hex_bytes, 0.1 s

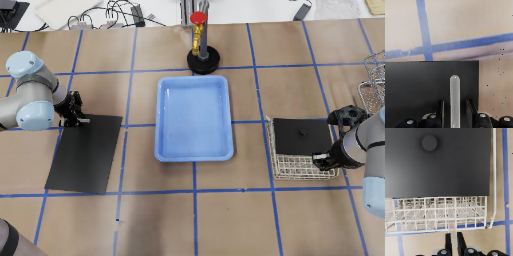R 342 675 181, 0 100 1, 100 0 -4, 10. L -431 788 393, 1 100 0, 9 0 100, 31. Camera 806, -3 91 41, 100 3 0

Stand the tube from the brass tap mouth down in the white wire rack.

800801852800800800FFF800800800800800800A78
